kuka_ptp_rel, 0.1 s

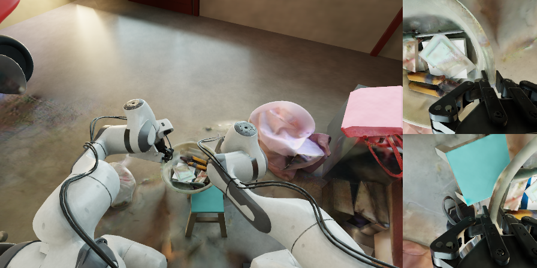R joints 12 -36 17 -146 17 118 36, 333 -31 336, 8 16 -98, 30 94 17, 17. L joints -15 -29 11 -141 -7 115 13, 402 208 330, 2 -19 -98, 27 95 -18, 17. Camera -114 45 1134, 65 0 -76, 4 -100 3

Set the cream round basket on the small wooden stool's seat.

R: PTP_REL {A1 -0.11, A2 -3.58, A3 -1.31, A4 -2.38, A5 -0.39, A6 -1.46, A7 -1.05}
R: GRIP(0.4)
L: PTP_REL {A1 -0.73, A2 -1.78, A3 -1.68, A4 -1.60, A5 -0.80, A6 0.05, A7 -2.08}
L: GRIP(0.2)
